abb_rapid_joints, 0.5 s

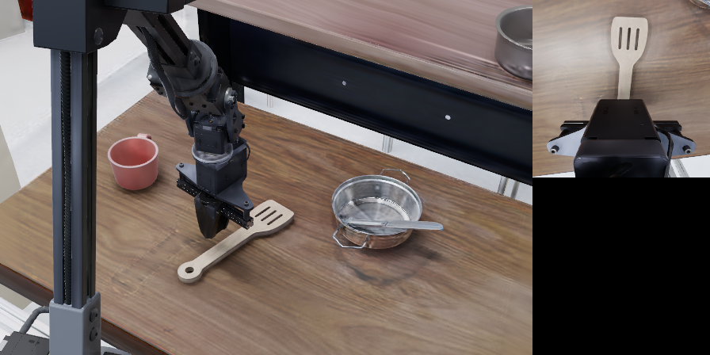R joints 19 19 31 0 39 26, 271 95 44, -2 0 -100, -13 -99 0, 0. Camera -173 -265 589, 64 42 -64, 55 -83 0
MoveAbsJ [19.0,19.2,30.8,0.3,39.1,26.1], vmax, fine, tool0;
g_MoveTo 0.0;

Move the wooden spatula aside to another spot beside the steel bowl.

MoveAbsJ [17.2,20.2,26.8,0.3,41.5,26.7], vmax, fine, tool0;
g_MoveTo 25.0;
